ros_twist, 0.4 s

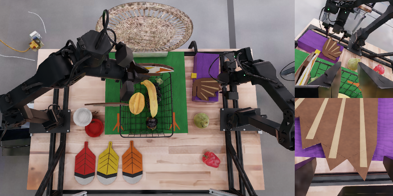R 180 -380 91, 0 22 -98, 100 -1 0, 79. L 142 -1 403, -1 -88 -47, -92 -18 36, 18. Camera -2 -3 920, 13 -1 -99, 0 -100 1

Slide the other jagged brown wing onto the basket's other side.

right_twist: {linear: {x: 0.002, y: 0.005, z: -0.018}, angular: {x: 0.02, y: 0.00, z: 0.00}}
right_gripper: {position: 0.080}
left_twist: {linear: {x: 0.000, y: 0.000, z: 0.000}, angular: {x: 0.00, y: 0.00, z: 0.00}}
left_gripper: {position: 0.019}
